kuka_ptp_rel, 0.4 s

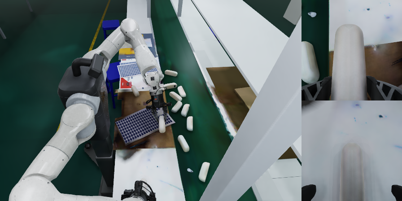R joints -6 21 -19 -106 31 -11 64, 221 -368 70, 11 59 -80, 98 -18 1, 82. L joints 148 49 -129 -119 -67 11 -16, 358 8 129, 12 -60 -79, -97 9 -22, 34. Camera 245 -683 995, 5 70 -71, 100 -7 0

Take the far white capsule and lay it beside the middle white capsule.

R: GRIP(82.4)
L: PTP_REL {A1 0.01, A2 0.21, A3 -0.29, A4 -0.48, A5 -0.28, A6 0.65, A7 0.48}
L: GRIP(23.2)
